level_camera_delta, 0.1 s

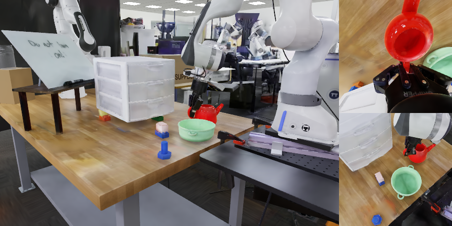R 106 315 1123, -25 97 -6, 22 -1 -97, 17. Camera 367, 0 27 96, 100 0 0

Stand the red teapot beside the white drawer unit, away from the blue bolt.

R500500501500500500488
